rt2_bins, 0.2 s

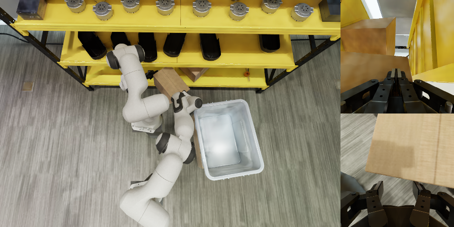R 209 456 232, -36 35 -87, 68 73 2, 50. L 21 702 272, 90 44 -5, 3 5 100, 2. Camera 125 4 1648, 0 23 -97, 100 -2 0

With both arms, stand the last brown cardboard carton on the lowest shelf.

0 119 142 119 132 129 122 104 124 146 120 130 126 135 251
